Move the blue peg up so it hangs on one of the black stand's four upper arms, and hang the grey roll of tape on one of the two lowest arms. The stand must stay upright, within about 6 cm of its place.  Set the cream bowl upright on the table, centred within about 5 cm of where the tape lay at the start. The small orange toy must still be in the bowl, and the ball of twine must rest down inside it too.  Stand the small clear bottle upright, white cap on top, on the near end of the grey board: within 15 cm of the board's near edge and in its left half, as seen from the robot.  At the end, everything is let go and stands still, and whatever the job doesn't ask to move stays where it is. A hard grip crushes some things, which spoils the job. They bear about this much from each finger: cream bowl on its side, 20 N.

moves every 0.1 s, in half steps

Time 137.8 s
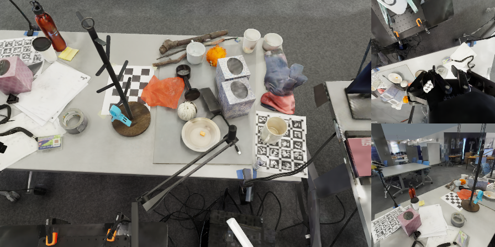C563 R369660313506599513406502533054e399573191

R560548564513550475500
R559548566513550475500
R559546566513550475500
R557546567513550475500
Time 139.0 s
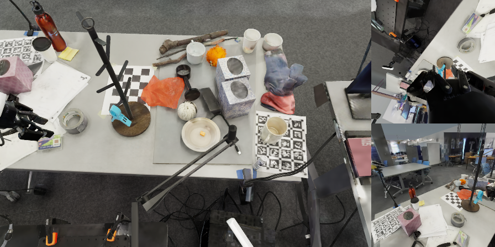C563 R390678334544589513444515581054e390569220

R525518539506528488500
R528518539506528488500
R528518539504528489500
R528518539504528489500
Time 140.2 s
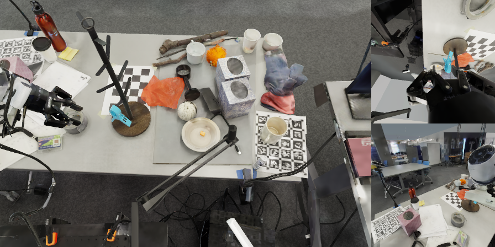C563 R407690351566575497493511599054e408578260

R541554569511548479500
R538546562510544480500
R532536554506538482500
R521520540505526486500
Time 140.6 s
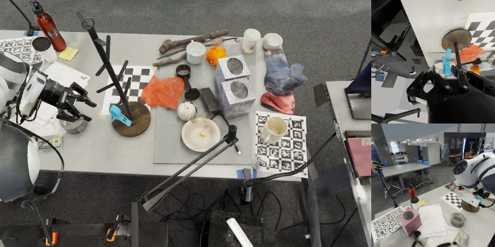C563 R413698359570570486513506599054e411588275

R516514533506522488500
R514508527506518488500
R515504526504518489500
R516504523504516489500
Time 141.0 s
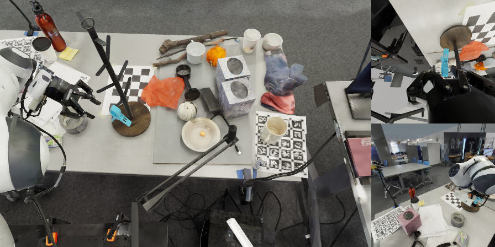C563 R415700362571568482522504598054e411594280

R514506522503514490500
R515506519503514490500
R515506519503512490500
R514506517503512490500
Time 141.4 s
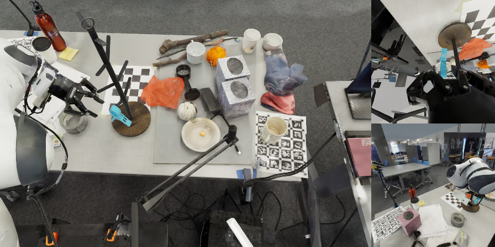C563 R417701364571567478527502596054e410597283

R508502514501510492500
R506498511501506492500
R503496508499504493500
R504494505501502494500
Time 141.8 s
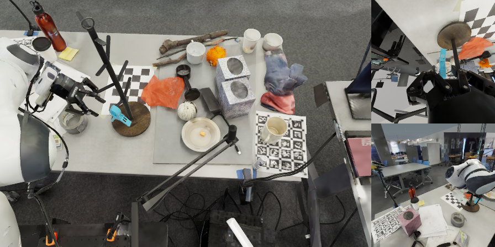C563 R417702365572566477529501596054e410599285

R505494503501502494500
R505492503501502494500
R504494502
R501496502
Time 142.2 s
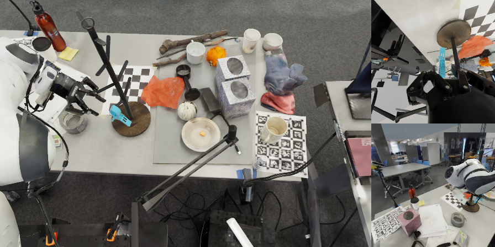C563 R418701365573565477530500595054e409599285

hold
hold
hold
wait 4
R519518498
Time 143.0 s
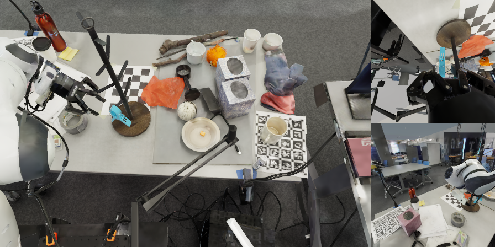C563 R418702365573564477530500595054e409600285

R539536498500498500500
R552550492
R557560488
R555560485
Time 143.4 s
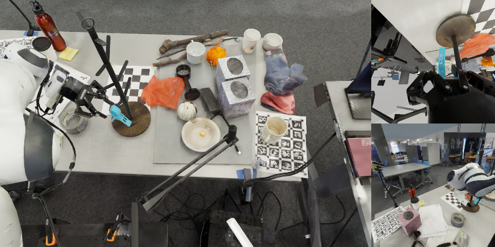C563 R425707365574562476531501595054e411601286

R552556482502496503500
R539542485504496505500
R527532486504496505500
R513518490504496505500
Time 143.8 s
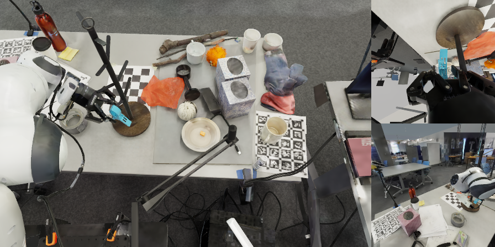C563 R431713363574562476530501595054e414602287

R505510494
R501506494
R501504494
R501504494502498503460
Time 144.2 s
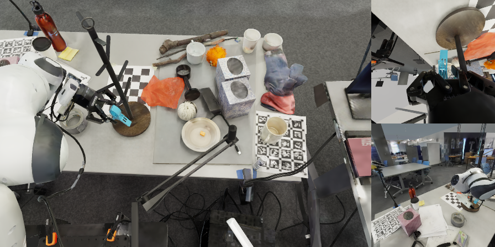C563 R431714363574563477530500595053e414602287

R502502493502498503460
R502498493501498502460
R502494496501498502460
R500492497500500500468
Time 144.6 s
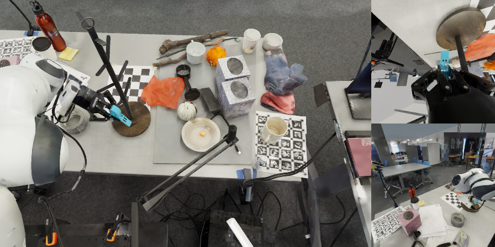C563 R432715363574564478529500596024e414601286

R499494498500500500476
R497496500500500500477
R497500500498500501477
hold
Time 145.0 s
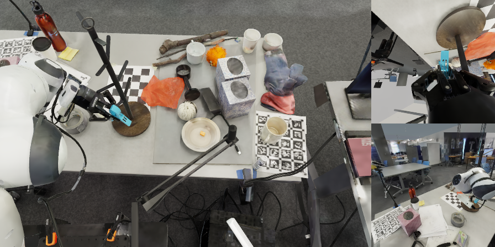C563 R432714363574564478529500596024e414600285

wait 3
R496490495
R493478491
R488472479
R487466467
R486466453e480456465
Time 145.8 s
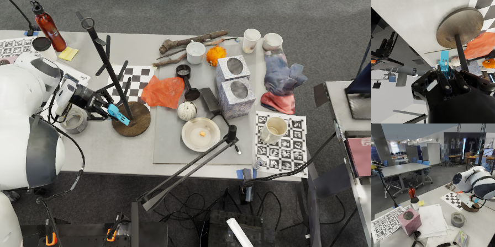C563 R430711361574564479528499596024e414598284

R484468444e478452462
R483468442
R483468445
R484470447
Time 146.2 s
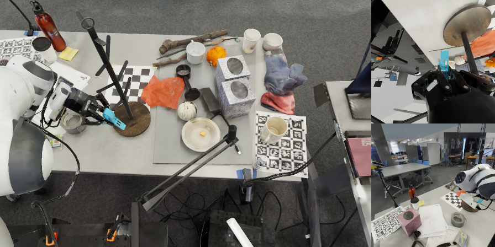C563 R428707355574564478528501596024e412592279

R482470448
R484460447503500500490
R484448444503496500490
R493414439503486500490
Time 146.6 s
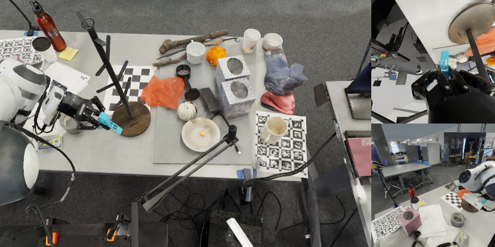C563 R427703349575563480526500597024e410586272

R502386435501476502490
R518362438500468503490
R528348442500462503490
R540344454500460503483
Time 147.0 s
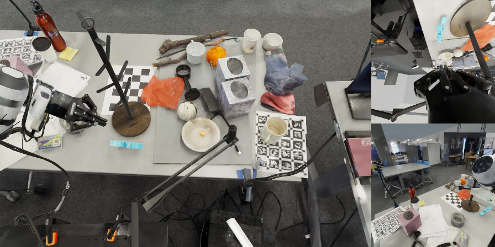C563 R429685343577564492511500599005e406575254

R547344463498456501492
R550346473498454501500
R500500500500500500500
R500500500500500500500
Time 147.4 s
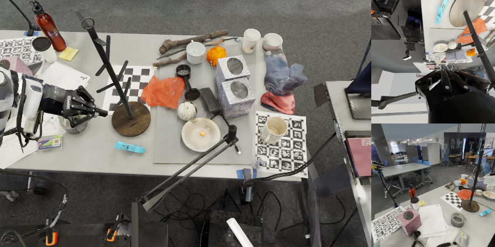C563 R435667341578562505495499600000e399568233

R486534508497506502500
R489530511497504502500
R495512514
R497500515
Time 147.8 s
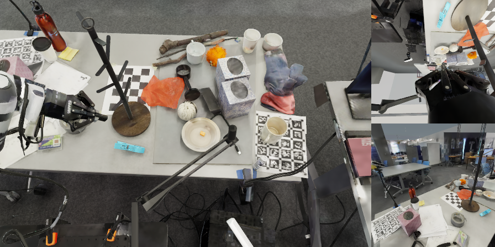C563 R433672340577564503495500600000e400569235

R498494517
R498492517
R498494514
R499498511
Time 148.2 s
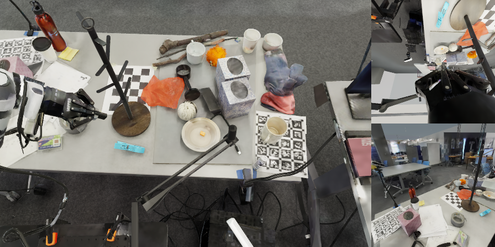C563 R433671341577563503496500600000e400569236

R501502507
R501502504
hold
hold
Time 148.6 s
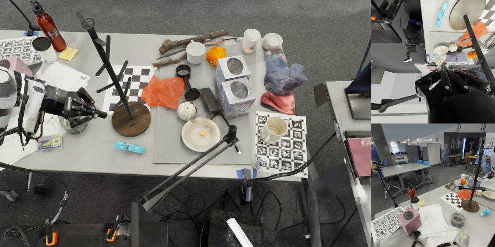C563 R433672342577563503497500600000e401569238

hold
hold
hold
R504518492502502516540
R508540484506502531540
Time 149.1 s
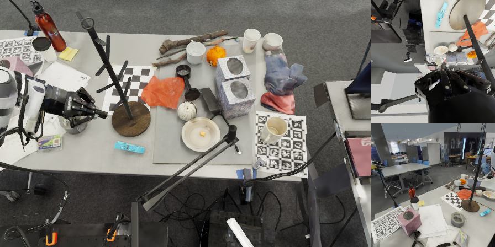C563 R433673342576565503497499600007e401569238

R510560477507504545540
R514568469508504552540
R513566467507502555534
R508562468509500554524
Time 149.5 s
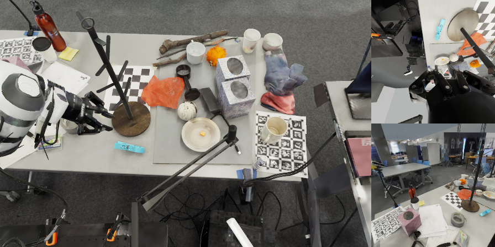C563 R435684341559581503501496600045e403569236

R506560472509500554515
R504560476512500554505
R506560482512500554500
R507558487512500554500
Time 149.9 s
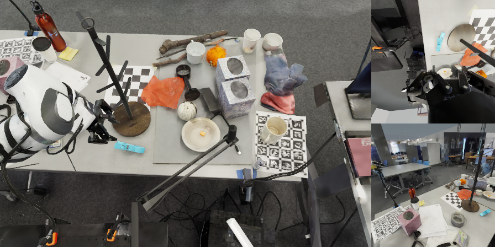C563 R437694338536593505504493600055e405569235

R507550492510500545500
R504544499510500538500
R500538503510500533500
R499536506509500531500
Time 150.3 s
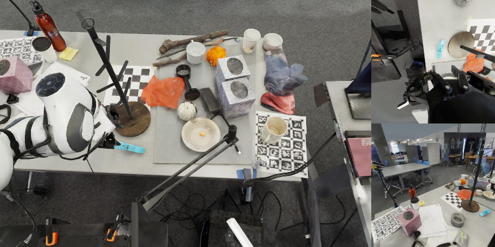C563 R437701337517598508507491599055e408569237

R504534505509500528500
R506534505509500528500
R509534505508502527500
R511534504508502527500
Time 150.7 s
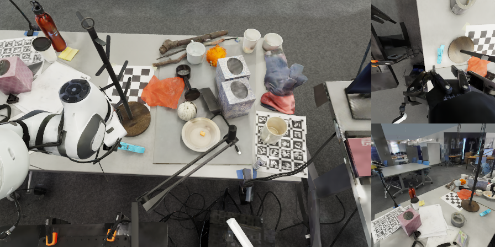C563 R437706337503599510510490599055e411570241

R513532507510502525500
R514532512510502525500
R515532513510502525500
R517532515510502525500
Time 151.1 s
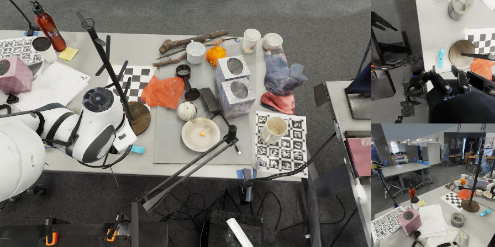C563 R437711337490599512512489599055e415572245

R518532516510502525500
R518532516510502525500
R515532516508502527500
R512532516507502528500
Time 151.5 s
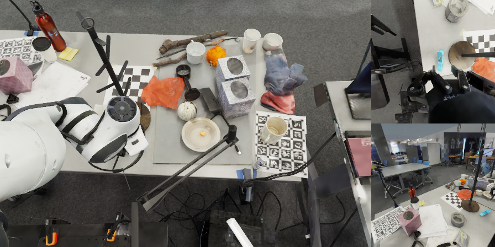C563 R439716338479597515515488598055e419574250

R511536517507502532500
R511538517509502534500
R514538517509502534500
R512528516507502525500
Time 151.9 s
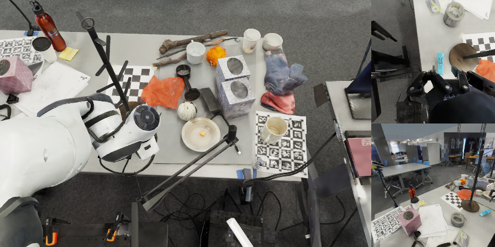C563 R440722339464592517517488598055e426578254

R511524517507502522500
R507518515508504519500
R504516515508504519500
R507516512508504517500
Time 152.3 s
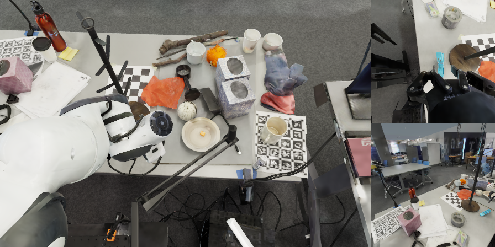C563 R440725340456588519519489598055e432581258

R509516511508504517500
R510516510506504518500
R509514508507502515500
R509508508506502511500
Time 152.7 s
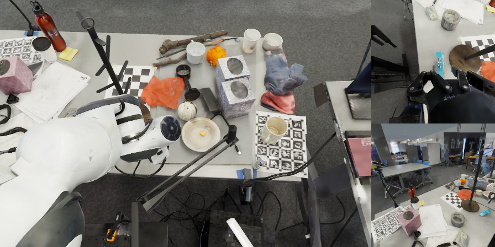C563 R441728340450585520520489597055e436584259

R507504509505502506500
R505498509505504503500
R503496508504504502500
R504496505
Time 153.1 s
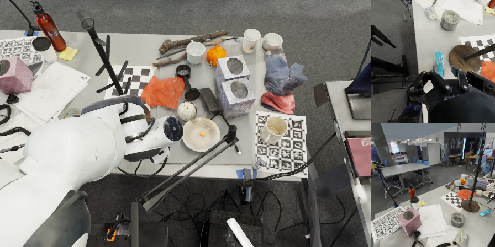C563 R441729341449584520520489597055e437585260

R507496502
R506496501
R507498499
R506498498
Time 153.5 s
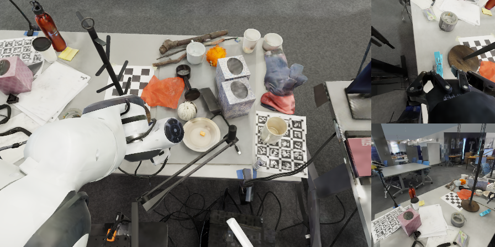C563 R441728342449583522521487597055e437585260

R505500496
R503500498
hold
hold
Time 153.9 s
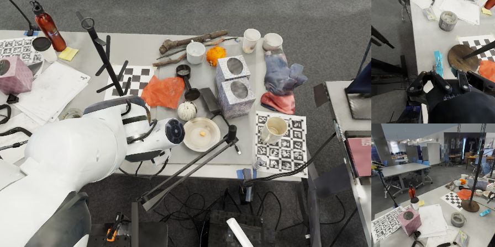C563 R442728342449583522522487597055e437585260

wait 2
R489522499506496498500
R479546499513494495500
R473560501512496493500
R468570505509496493500
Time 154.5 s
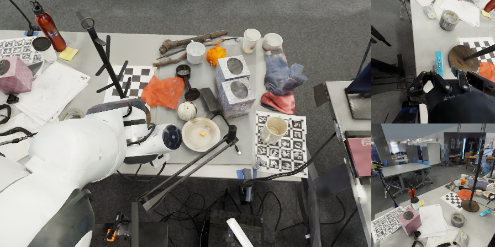C563 R440732342450582526519482596055e438586261

R469566509505498496500
R471558515
R475552517
R477550523
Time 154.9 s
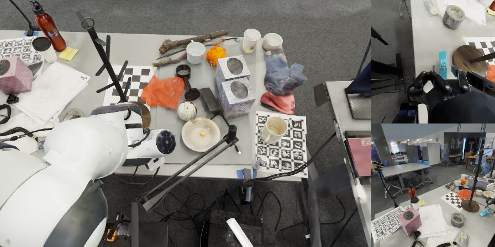C563 R435740342450582526518481596055e441590265

R480542523
R483538524
R488528520
R492520516
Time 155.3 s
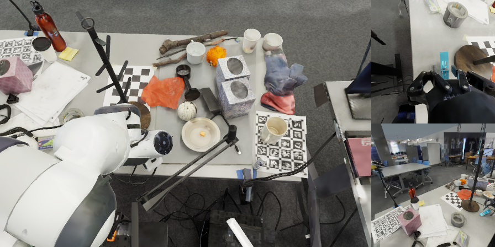C563 R433744343450582526518481596055e442593267

R495512514
R497510512
R497508512500502497460
R497508512500502497460
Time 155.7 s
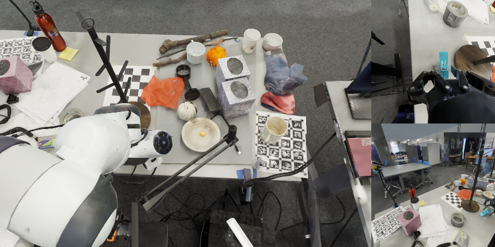C563 R433744344450583526518480596047e442594268

R497508510500502497460
R498506507500500500460
R500504503500500500468
R500502500500500500476
